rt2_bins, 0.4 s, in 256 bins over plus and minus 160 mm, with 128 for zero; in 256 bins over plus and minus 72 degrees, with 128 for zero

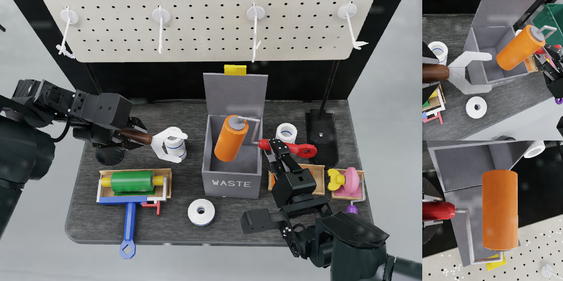R 529 -94 193, 95 31 -3, 11 -25 96, 22. L 522 184 262, 15 -52 -84, -92 24 -31, 22. Camera 145 -1 865, 52 5 -85, 1 -100 -5

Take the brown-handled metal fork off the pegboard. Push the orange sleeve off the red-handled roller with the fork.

0 140 150 135 95 112 154 255 127 123 117 115 153 152 255
